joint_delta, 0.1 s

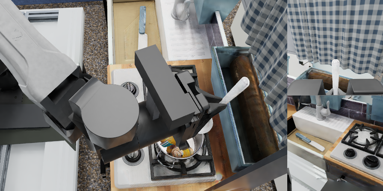R joints -43 99 52 42 -62 -5, 412 -181 353, 94 33 -4, 33 -94 2, 7. Camera 280 -356 745, 4 46 -89, 100 -8 1

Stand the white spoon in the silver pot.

R504573441691503548493
